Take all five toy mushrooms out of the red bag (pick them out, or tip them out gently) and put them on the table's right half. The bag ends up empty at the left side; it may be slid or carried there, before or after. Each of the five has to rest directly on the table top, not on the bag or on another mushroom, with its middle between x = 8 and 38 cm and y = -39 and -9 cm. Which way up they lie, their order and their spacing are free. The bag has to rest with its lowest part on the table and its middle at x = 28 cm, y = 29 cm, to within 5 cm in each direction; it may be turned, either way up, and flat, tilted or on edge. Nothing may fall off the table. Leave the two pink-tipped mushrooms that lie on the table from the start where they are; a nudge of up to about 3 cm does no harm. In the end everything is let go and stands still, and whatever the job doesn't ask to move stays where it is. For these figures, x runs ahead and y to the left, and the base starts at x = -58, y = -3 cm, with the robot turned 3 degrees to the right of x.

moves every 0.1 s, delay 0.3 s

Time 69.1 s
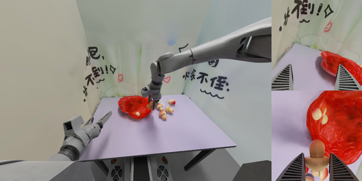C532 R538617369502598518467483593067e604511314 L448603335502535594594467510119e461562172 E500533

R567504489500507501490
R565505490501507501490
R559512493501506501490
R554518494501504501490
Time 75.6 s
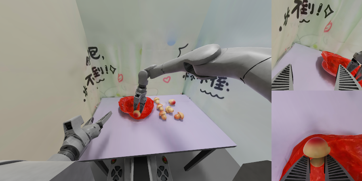C532 R506635368487598485409494541039e574526325 L448603335502535594594467510119e461562172 E500533

R501474503
R501488501
R499495500e500492499
R499498500e499494500
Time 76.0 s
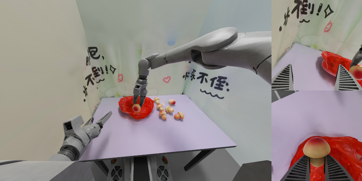C532 R506619368487598485409494541039e576517325 L448603335502535594594467510119e461562172 E500533

R498497501
R499498501
hold
hold
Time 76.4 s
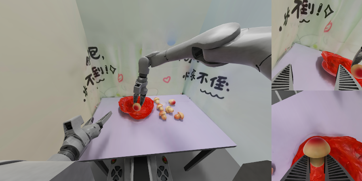C532 R506617369487598485409494542039e576515325 L448603335502535594594467510119e461562172 E500533

R508500501500502500490
R518500503501504500490
R539500506501509499490
R555499509501513499490
R565498512501517499490
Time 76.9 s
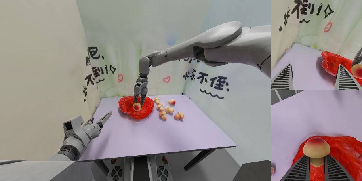C532 R508617369486598485410494543039e579513324 L448603335502535594594467510119e461562172 E500533

R569498513501520499490
R570498513501523499490
R570498512501524499490
R569497511501525500490
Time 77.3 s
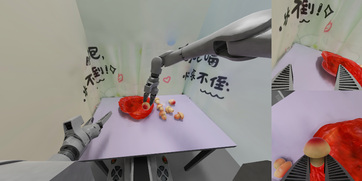C532 R529617371485598488419495559039e593509319 L448603335502535594594467510119e461562172 E500533

R569497511501525500490
R569498512501524501490
R568499512501524501490
R569503512501523501490
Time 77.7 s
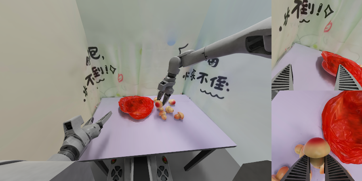C532 R557617376484598495443495582039e609506310 L448603335502535594594467510119e461562172 E500533

R569506511500522501490e522520480
R565517509500519501490e516527486
R563531504499516501490
R545539501499509501490
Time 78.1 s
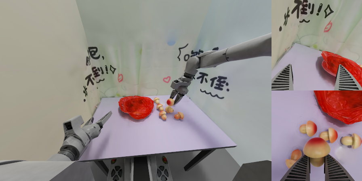C532 R584617381481598501472493596039e620509301 L448603335502535594594467510119e461562172 E500533

R529542501499503500490
R514540499
R505536498
R500526498
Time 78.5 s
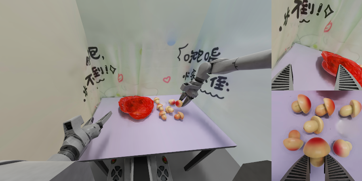C532 R605628384481598505489493599039e623519298 L448603335502535594594467510119e461562172 E500533

R499518498
R499510499500500501524
R499506499500500501524
R499503499500500500522
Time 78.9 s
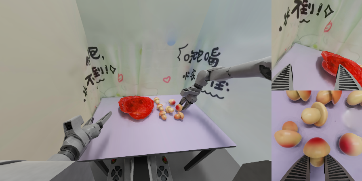C532 R608640384481598504489494599039e622526301 L448603335502535594594467510119e461562172 E500533

hold
hold
R502501500
R502501500
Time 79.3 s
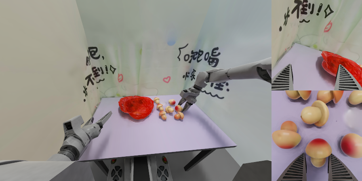C532 R608641384480598504489493599061e622527301 L448603335502535594594467510119e461562172 E500533

R502501500
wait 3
R501492499
R500483498
R499463498502496500500
R499448498505492500500
R481445498510485500500
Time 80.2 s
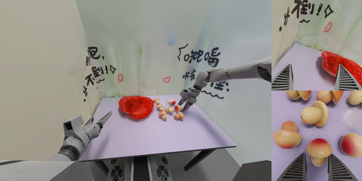C532 R608641384481598504489494599061e622527301 L448603335502535594594467510119e461562172 E500533

R463448496514479499500
R448463496516477499489
R444477497516478498489e513496472
R444488495515477497495e510504479
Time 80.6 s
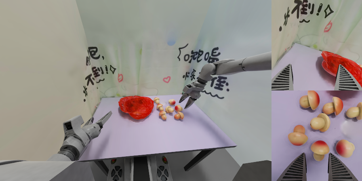C532 R605624380482598509474487596061e627517292 L448603335502535594594467510119e461562172 E500533

R445494493515478496500
R445497492515478495500
R444496493515478494500
R443498492514478493500
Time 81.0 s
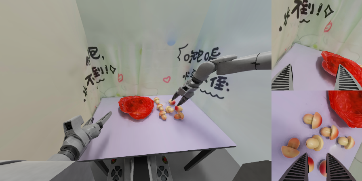C532 R584617378482595524443470577049e632513283 L448603335502535594594467510119e461562172 E500533

R441500490514478492500
R445506489511482492500
R450510488509486493500
R463510491506490495500e489504522
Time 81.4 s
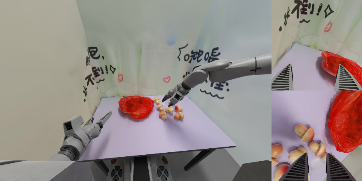C532 R562616376481590539420463548049e632511283 L448603335502535594594467510119e461562172 E500533

R475509491503493497500e493507515
R490508493500497498500
R496503497
hold
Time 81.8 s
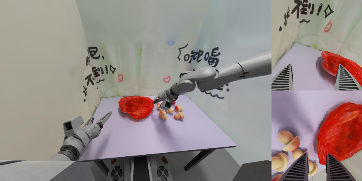C532 R545619373481587546410465528049e628510290 L448603335502535594594467510119e461562172 E500533

hold
hold
R498508504
R497517508
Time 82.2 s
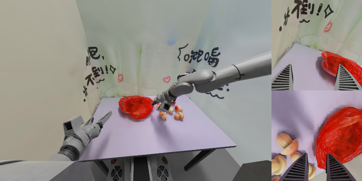C532 R543620372481587546409467526049e626511293 L448603335502535594594467510119e461562172 E500533

R493531513
R491540518500500501500
R492540515
R493535511
R494523508
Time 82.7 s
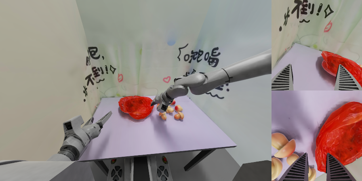C532 R542628377481587547410466527049e623513298 L448603335502535594594467510119e461562172 E500533

R496516505
R497507503500500500460e498510502
R498503501500500500460e500507500
R501503499500500500469
